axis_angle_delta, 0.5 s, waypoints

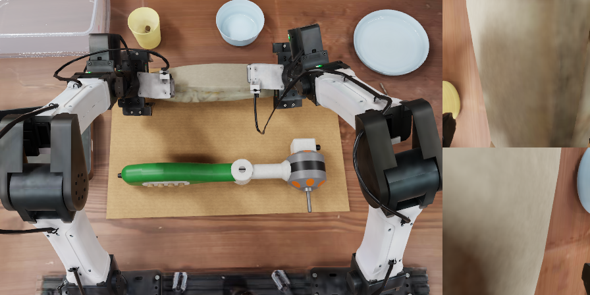R 471 -111 49, 49 26 -83, 86 3 51, 95. L 460 190 46, 46 -32 -83, -88 1 -48, 95. Camera 14 20 917, 31 0 -95, -2 -100 -1

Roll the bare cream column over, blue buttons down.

right position: 0.4 -0.3 -1.1; rotation: 0.05 1.00 -0.04 21.5; gripper: 9.6
left position: 0.2 -0.1 -0.6; rotation: -0.01 1.00 0.02 21.1; gripper: 9.6
